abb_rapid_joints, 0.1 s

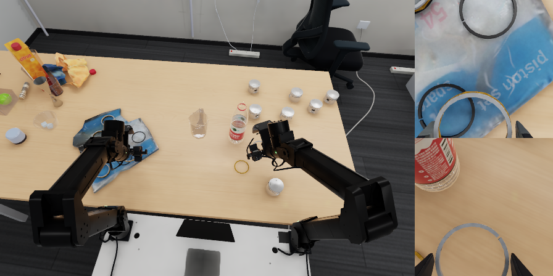R joints 23 77 45 -20 2 -4, 319 -181 71, 53 21 -82, 40 -92 3, 56. L joints 5 66 38 -35 0 0, 262 325 55, 42 4 -91, 9 -100 -1, 58. Camera -158 1 867, 54 3 -84, 6 -100 1
T_ROB_R: MoveAbsJ [23.0,77.3,44.7,-19.5,1.8,-3.6], vmax, fine, tool0;
T_ROB_R: g_MoveTo 56.4;
T_ROB_L: MoveAbsJ [4.9,66.1,38.1,-34.5,-0.5,-0.4], vmax, fine, tool0;
T_ROB_L: g_MoveTo 57.8;

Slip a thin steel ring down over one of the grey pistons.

T_ROB_R: MoveAbsJ [17.3,78.7,47.2,-19.4,0.1,-5.7], vmax, fine, tool0;
T_ROB_R: g_MoveTo 45.8;
T_ROB_L: MoveAbsJ [0.2,65.6,37.9,-34.4,-1.6,-2.7], vmax, fine, tool0;
T_ROB_L: g_MoveTo 45.3;
